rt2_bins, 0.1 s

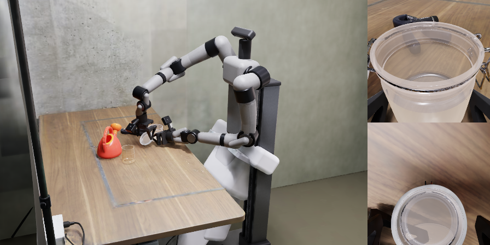R 442 -205 54, -13 -8 -99, 57 -82 -1, 89. L 354 -242 29, 40 -89 -23, -91 -41 0, 77. Camera 940 1687 839, -33 -88 -34, -93 36 0

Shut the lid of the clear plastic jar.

0 128 128 126 128 128 129 0 128 128 128 128 128 128 55
